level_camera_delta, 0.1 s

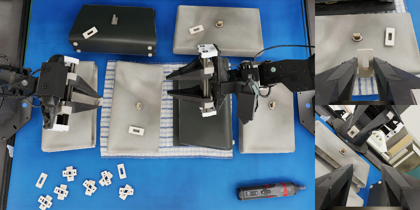R 27 572 166, -99 1 -12, -9 -70 71, 31. L -142 603 138, 78 63 -6, -9 1 -100, 17. Camera 778, -1 98 21, 100 1 0

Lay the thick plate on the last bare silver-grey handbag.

R507499494473503496500 L471515491504506531484
